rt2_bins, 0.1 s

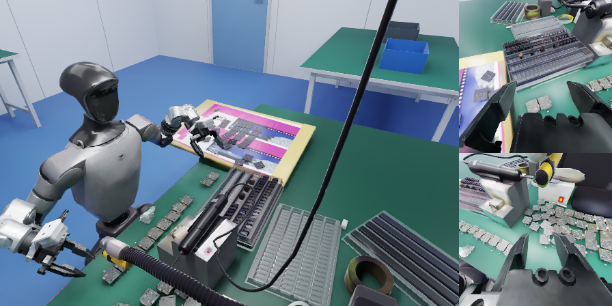R 180 -259 167, 77 34 -54, 39 -92 -2, 39. L 187 272 154, 75 -28 -59, -34 -94 0, 81. Camera 641 -440 729, -39 72 -57, 88 47 0

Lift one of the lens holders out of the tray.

0 129 133 129 128 126 131 136 132 128 127 128 129 131 0
